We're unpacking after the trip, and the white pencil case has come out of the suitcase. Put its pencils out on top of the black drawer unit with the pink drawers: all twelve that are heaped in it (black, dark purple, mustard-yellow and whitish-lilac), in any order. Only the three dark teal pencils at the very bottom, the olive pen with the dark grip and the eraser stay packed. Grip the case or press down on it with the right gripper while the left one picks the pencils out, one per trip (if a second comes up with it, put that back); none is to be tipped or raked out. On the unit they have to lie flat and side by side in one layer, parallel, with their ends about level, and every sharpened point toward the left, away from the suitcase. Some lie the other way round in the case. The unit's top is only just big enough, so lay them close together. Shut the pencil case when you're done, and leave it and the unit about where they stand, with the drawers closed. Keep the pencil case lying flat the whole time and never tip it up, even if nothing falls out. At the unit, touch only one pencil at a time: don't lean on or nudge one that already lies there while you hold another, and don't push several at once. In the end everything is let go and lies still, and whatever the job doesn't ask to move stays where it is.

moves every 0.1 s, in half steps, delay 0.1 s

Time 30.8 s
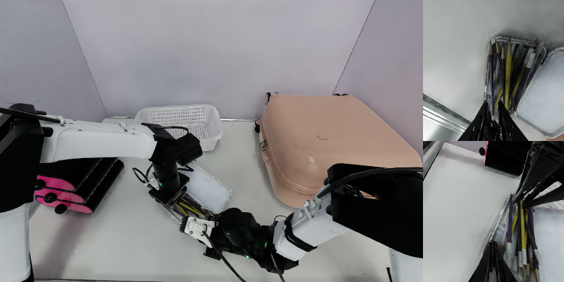C542 R487646316421548539526469591000 L474640332504600495557501582014

R503504499 L503510488
R503504499 L501510487
R503504499 L501510487
R503504499 L500510486
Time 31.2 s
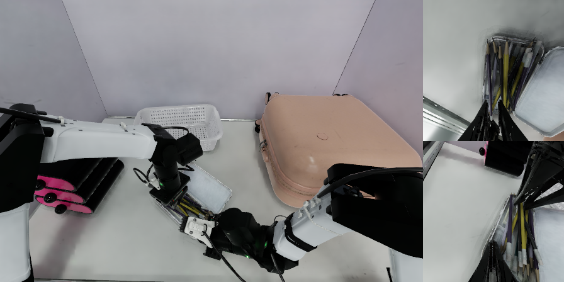C542 R487646316421548539526469591000 L475640332505600496557500582014

R503504499 L500510486
R503504499 L500510486
R503504499 L500510486
R503504499 L500510486
R503504499 L500508486
R503504499 L502504489
R503504499 L503500495
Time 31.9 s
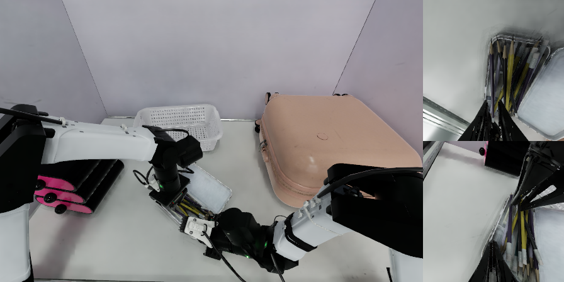C542 R487646316421548539526469591000 L475641331504600495557502582014

R503504499
R503504499
R503504499 L502510497498498499500
R503504499 L503520495498498496500
R503504499 L503528495
R503504499 L503530495
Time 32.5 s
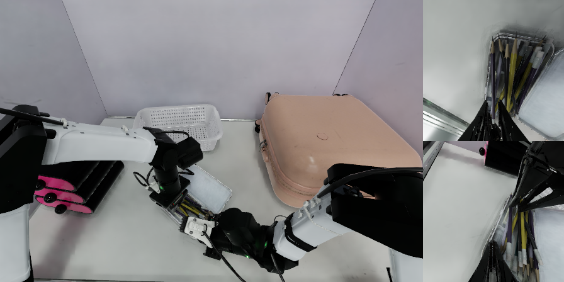C542 R487646316421548539526469591000 L474643330505600494556502583014

R503504499 L506520499
R503504499 L506512501
R503504499 L504506500
R503504499
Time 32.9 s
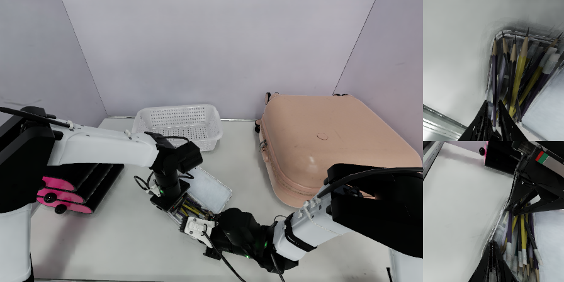C542 R487646316421548539526469591000 L475646330506600494556502583014

R503504499 L499504497
R503504499
R503504499
R503504499
R503504499
R503504499
R503504499
R503504499
R503504499
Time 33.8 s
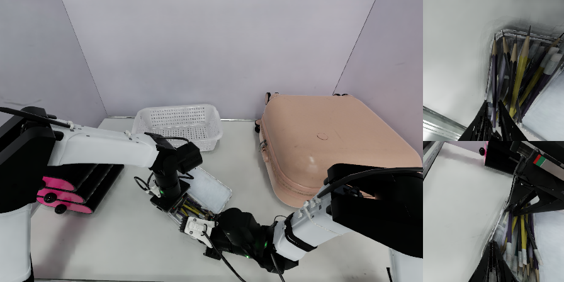C542 R487646316421548539526469591000 L475646330506600494556502583014

R503504499
R503504499
R503504499
R503504499
R503504499
R503504499 L500502500
R503504499 L500502500500500500486
R503504499 L500502500500500500486
R503504499 L500500500500500500494
R503504499
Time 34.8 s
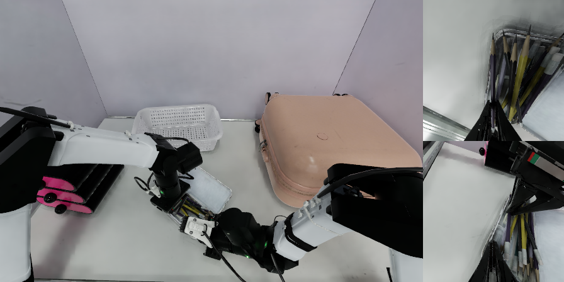C542 R487646316421548539526469591000 L475646330506600494556502583005

R503504499
R503504499
R503504499
R503504499
R503504499 L506474506502500497496
R503504499 L511450509504500493496
R503504499 L508428510504500493496
R503504499 L508408510504500493496
R503504499 L502388508504500493496
R503504499 L496374502504500493496
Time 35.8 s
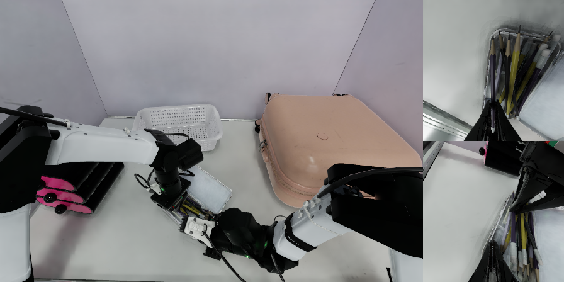C542 R487646316421548539526469591000 L476639331507600495556501583005

R503504499 L482378496503500495496
R503504499 L469390490
R503504499 L456416487
R503504499 L453436489
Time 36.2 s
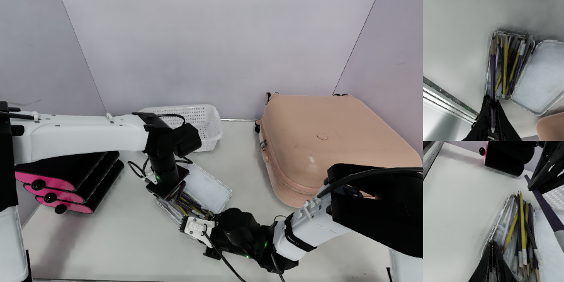C542 R487646316421548539526469591000 L474628329508600495556500583005

R503504499 L463452498
R503504499 L471466501
R503504499 L478496498499502502496
R503504499 L479518496497504505496
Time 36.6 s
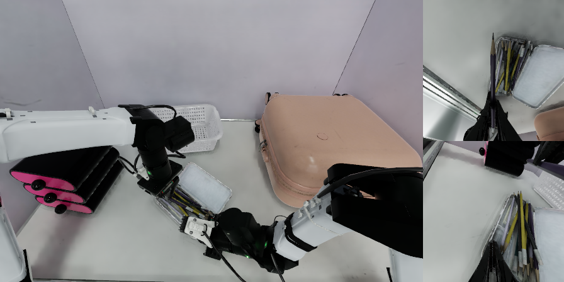C542 R487646316421548539526469591000 L472625329508600496555499584005

R503504499 L481516497497504505496
R503504499 L488504504
R503504499 L495496508
R503504499 L496496510
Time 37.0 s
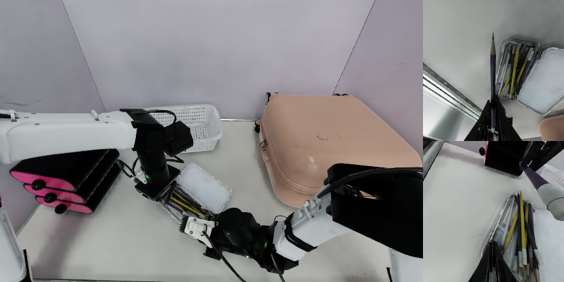C542 R487646316421548539526469591000 L469627327505600493555503583005

R503504499 L496496510
R503504499 L495496508
R503504499 L496496510
R503504499 L496496510
R503504499 L495496508
R503504499 L496496510
R503504499 L496496510
R503504499 L496496510
R503504499 L496496510
R503504499 L491476514502502497496
R503504499 L488458519
R503504499 L476416527506498494496
R503504499 L466376535510496492496
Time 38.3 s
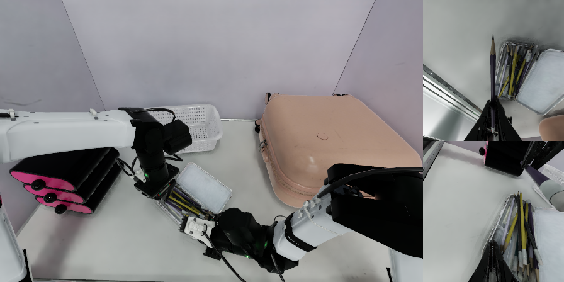C542 R487646316421548539526469591000 L469625329506600494555502583005

R503504499 L442342544519488493496
R503504499 L418322548525482494496
R503504499 L392326555532474499496
R503504499 L371340563536470503496
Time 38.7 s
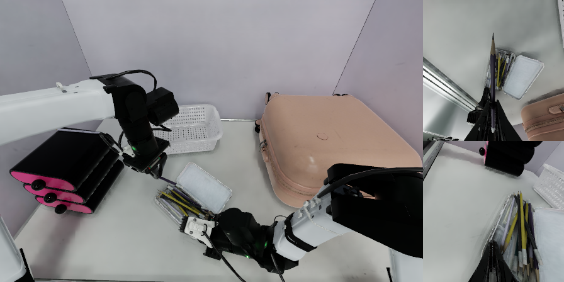C542 R487646316421548539526469591000 L460601340513599506545488588005

R503504499 L350378574536466506496
R503504499 L339404581537466509496
R503504499 L328430583539468510496
R503504499 L325442584541470509496
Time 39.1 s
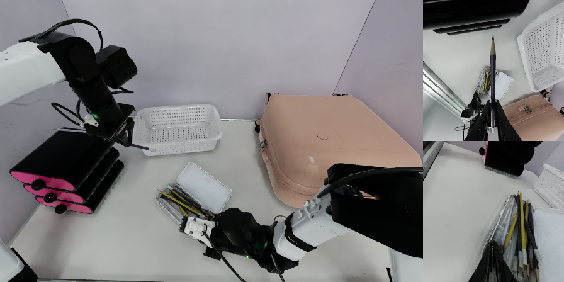C542 R487646316421548539526469591000 L439590352509598520529478593005

R503504499 L323456578542474505496
R503504499 L323474575542476505496
R503504499 L346500573535484505496
R503504499 L372520576530492505496
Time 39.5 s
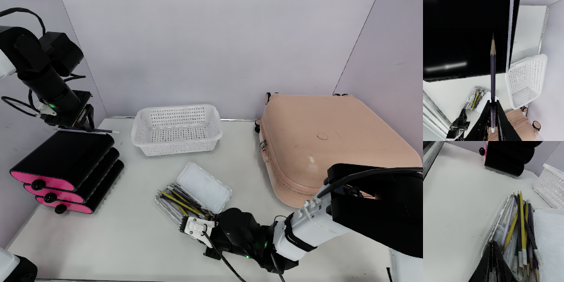C542 R487646316421548539526469591000 L411589361501594533511467594005

R503504499 L420532570524502503496
R503504499 L449538567519506503496
R503504499 L474528557516508501496
R503504499 L483524550513508501496
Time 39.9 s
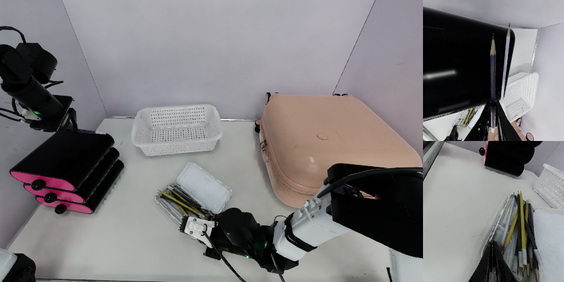C542 R487646316421548539526469591000 L400596368500593538510463592005

R503504499 L488510538512506500496
R503504499 L493498526511504502496
R503504499 L493494512507502504496
R503504499 L491498499502500508496
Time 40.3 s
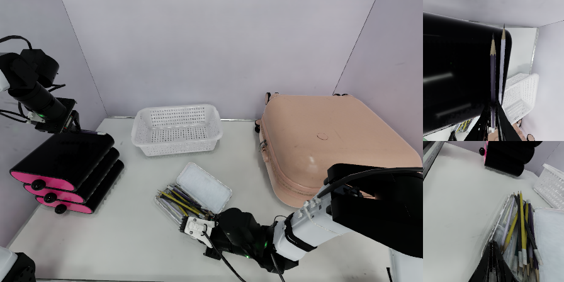C542 R487646316421548539526469591000 L399599371501592539512461591005

R503504499 L491498499500500507496
R503504499 L491498499501500506496
R503504499 L493496500501500506496
R503504499 L493496500501500506496
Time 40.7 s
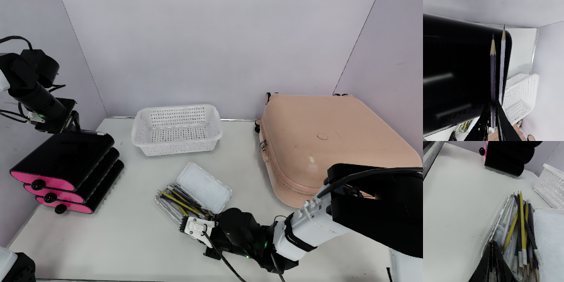C542 R487646316421548539526469591000 L398599371500592539512462592005

R503504499 L493496500501500506496
R503504499 L493496500501500506496
R503504499 L493496500
R503504499 L494498501
R503504499 L494498501
R503504499 L497498501
R503504499
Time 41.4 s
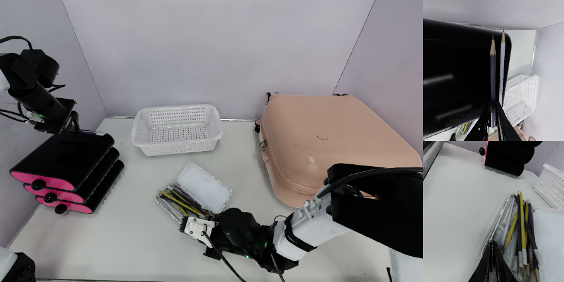C542 R487646316421548539526469591000 L398599371499592539513462592005

R503504499
R503504499
R503504499 L497504512506502499496
R503504499 L494510525509502496496
R503504499 L491516530509502496496
R503504499 L489518533510500495496
R503504499 L491514530508500495496
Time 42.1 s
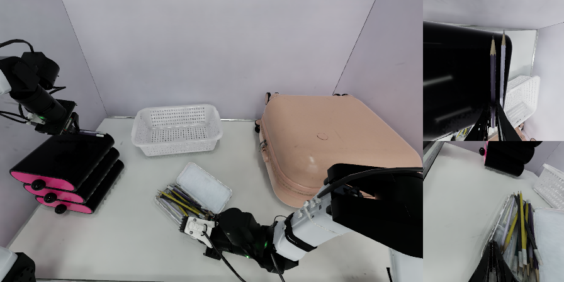C542 R487646316421548539526469591000 L396601372498592540513461591005

R503504499 L496514526506500494496
R503504499 L499506521506502494496
R503504499 L501502517506502494496
R503504499 L499504506501500498514
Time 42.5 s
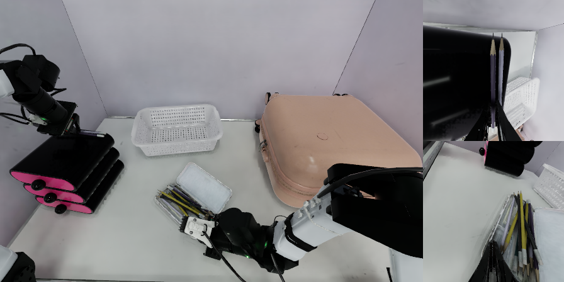C542 R487646316421548539526469591000 L396603374499592540513460591005

R503504499 L498506499497500501509
R503504499 L498506499497500501507
R503504499 L498506499
R503504499 L498496492
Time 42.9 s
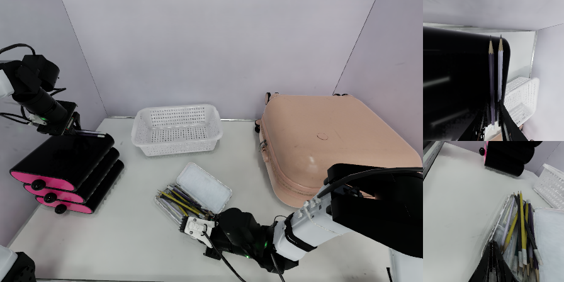C542 R487646316421548539526469591000 L395603374498592540513460591014

R503504499 L497486486
R503504499 L503460473500500500500
R503504499 L506432464
R503504499 L547408456503502499500
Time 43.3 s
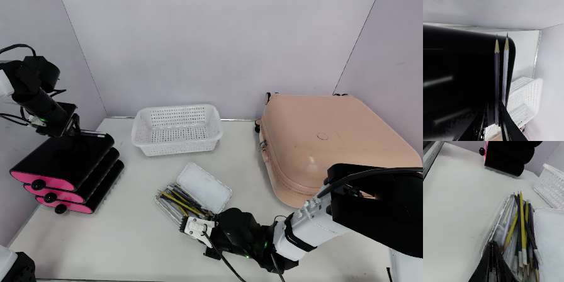C542 R487646316421548539526469591000 L396602370498593536514465593014

R503504499 L585388447504506498500
R503504499 L635402439499510494500
R503504499 L665428429489512491500
R503504499 L670462420479512489500
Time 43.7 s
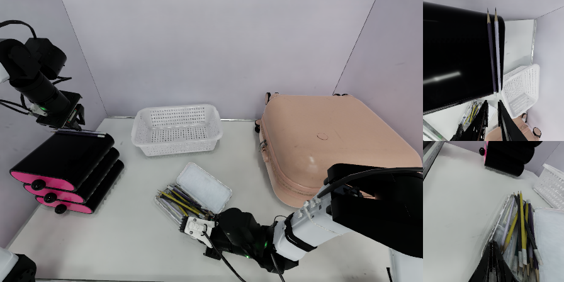C542 R487646316421548539526469591000 L417589363504593536525465590014

R503504499 L668482421472510487500
R503504499 L665504422465510488500
R503504499 L665518422462510486500
R503504499 L668526417461512483500
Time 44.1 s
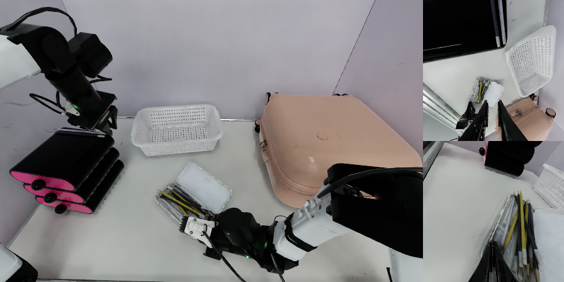C542 R487646316421548539526469591000 L440589354509597524534475590014

R503504499 L668528412461514480500
R503504499 L666538413461514480500
R503504499 L666548415462514478500
R503504499 L653576421463512479500
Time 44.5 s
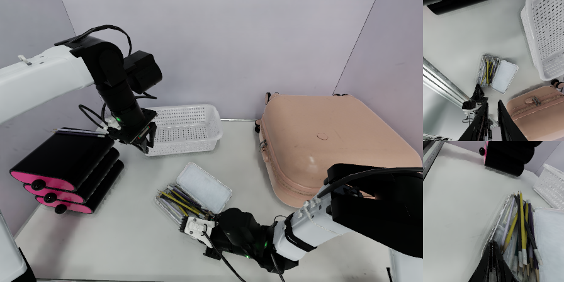C542 R487646316421548539526469591000 L466597342516599505545489588014

R503504499 L645596430466510479500
R503504499 L619626450474504481500
R503504499 L597652462479500484500
R503504499 L576656477486496489500
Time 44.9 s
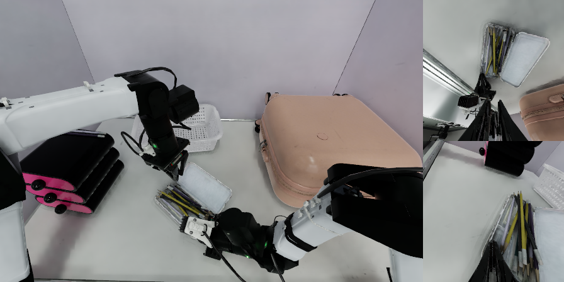C542 R487646316421548539526469591000 L482619331517598487552502585014

R503504499 L570642487493494489500
R503504499 L564612495499494487500
R503504499 L558592494500494486500
R503504499 L548562495499494487500
